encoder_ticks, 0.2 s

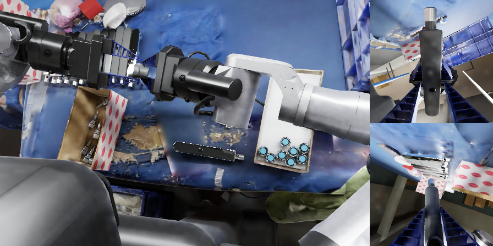R joints -60 -57 61 -119 -50 20 88, 397 82 169, 38 82 -43, -91 24 -34, 29. L joints -53 67 -39 -88 140 69 11, 382 77 208, -7 -89 -45, 90 -25 35, 44. Camera 143 -204 707, 21 30 -93, 6 -96 -29
1371,1399,2742,694,1477,2277,3049,29,1446,2812,1604,1050,3638,2833,2173,44

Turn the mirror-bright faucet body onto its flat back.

1371,1399,2742,694,1477,2277,3049,0,1446,2812,1604,1050,3638,2833,2173,48
